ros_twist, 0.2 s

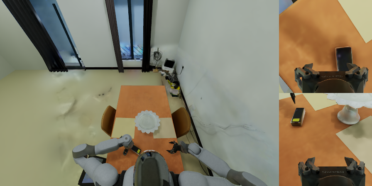R 320 -242 112, 32 55 -77, 87 -50 0, 84. L 287 166 81, 4 2 -100, 81 -58 2, 97. Camera -54 36 1300, 70 2 -72, 2 -100 -1

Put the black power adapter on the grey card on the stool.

right_twist: {linear: {x: 0.000, y: 0.000, z: 0.000}, angular: {x: 0.00, y: 0.00, z: 0.00}}
right_gripper: {position: 0.084}
left_twist: {linear: {x: 0.024, y: -0.051, z: 0.001}, angular: {x: -0.02, y: 0.05, z: 0.11}}
left_gripper: {position: 0.098}
